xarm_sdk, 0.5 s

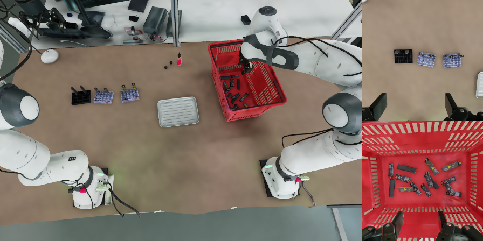R 508 -340 288, 0 1 -100, -99 -14 0, 59. L 556 552 531, -1 -1 -100, 10 -99 1, 88. Camera -175 15 1166, 41 -1 -91, -5 -100 -1
right.set_servo_cartesian([507.5, -339.7, 287.9, -179.9, 0.3, -81.9])
right.set_gripper_position(573)
left.set_servo_cartesian([556.2, 551.6, 530.6, 179.3, 0.6, 6.0])
left.set_gripper_position(850)

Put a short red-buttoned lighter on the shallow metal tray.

right.set_servo_cartesian([503.3, -335.4, 239.7, -180.0, 0.7, -76.0])
right.set_gripper_position(346)
